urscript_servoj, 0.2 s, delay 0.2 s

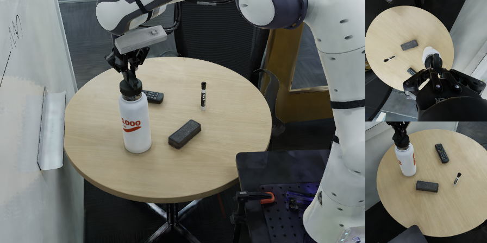R joints -23 26 -20 -100 9 125 15, 431 500 288, 1 0 -100, -47 88 0, 18. Camera -588 398 1010, 74 -4 -67, -6 -100 -1
servoj([-0.3951, 0.4515, -0.3575, -1.7443, 0.1566, 2.1826, 0.2532])
rq_move(203)

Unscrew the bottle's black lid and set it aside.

servoj([-0.4031, 0.4350, -0.3545, -1.7105, 0.1437, 2.1190, 0.2292])
rq_move(255)
